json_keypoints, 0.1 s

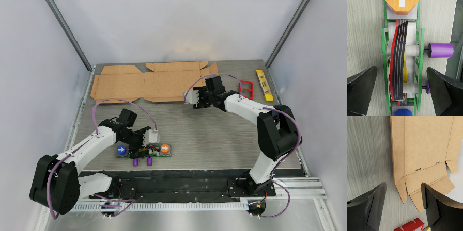R 439 -113 93, 56 44 -71, 78 3 63, 53. L 175 173 48, -3 -55 -83, -100 -1 4, 80. Camera -112 24 853, 50 1 -87, -1 -100 -2
{"right": {"points": [372.6, -165.5, 177.9, 410.9, -114.1, 70.0, 467.9, -112.0, 116.3]}, "left": {"points": [178.4, 239.1, 148.2, 125.2, 172.4, 50.1, 224.8, 173.1, 46.2]}}

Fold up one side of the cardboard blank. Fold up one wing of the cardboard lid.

{"right": {"points": [372.7, -165.5, 177.9, 411.3, -114.2, 70.3, 467.5, -111.9, 115.9]}, "left": {"points": [187.0, 248.7, 211.3, 141.6, 181.6, 109.9, 240.6, 183.1, 112.9]}}
